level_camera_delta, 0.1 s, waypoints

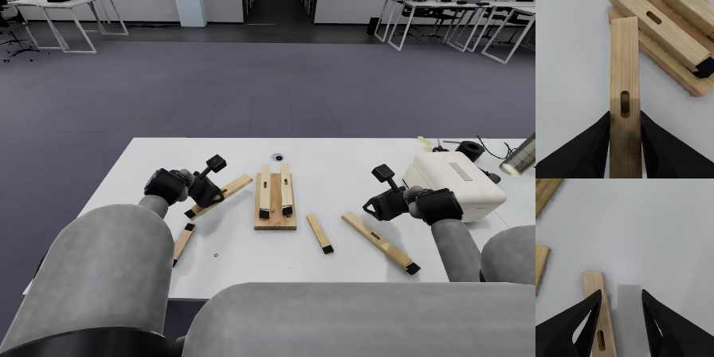R 328 541 403, -26 82 51, 89 -1 46, 50. L -155 534 435, 42 82 38, 69 -1 -73, 34. Base. Camera 613, 0 72 69, 100 0 0

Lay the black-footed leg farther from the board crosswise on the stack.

R505500487500504501501 L510500505501502500486 B500500499
